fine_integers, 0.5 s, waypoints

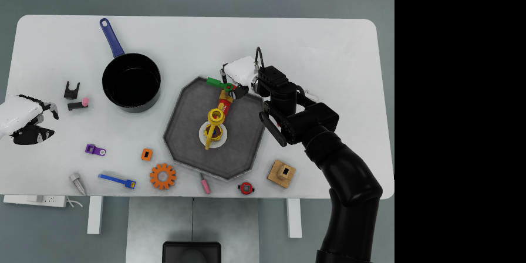R 544 -86 59, -22 47 -85, 91 42 1, 23, tips -54 115 196, -56 176 187, -64 128 153, -84 130 144, -104 131 134. L 395 344 176, -8 -64 -76, 97 -24 10, 27, tips 38 127 192, 44 182 195, 56 131 159, 76 135 150, 96 137 141. Camera 181 -6 993, 24 0 -97, 2 -100 0
54409,-8613,5941,-14210,-22395,-4060,2343,-5383,11502,19631,-5565,17568,18722,-6355,12831,15266,-8399,13047,14421,-10357,13088,13383,39524,34353,17625,20437,15411,-6559,2718,3837,12655,19168,4407,18185,19486,5567,13058,15910,7574,13450,15024,9558,13746,14087

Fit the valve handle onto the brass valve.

54229,-8568,5174,-14196,-22359,-4000,0,-5382,11450,19636,-5564,17577,18721,-6355,12831,15266,-8399,13047,14421,-10357,13088,13383,40123,38952,14728,19877,16769,-7327,3315,3834,12702,19155,4419,18130,19497,5567,13058,15910,7574,13450,15024,9558,13746,14088
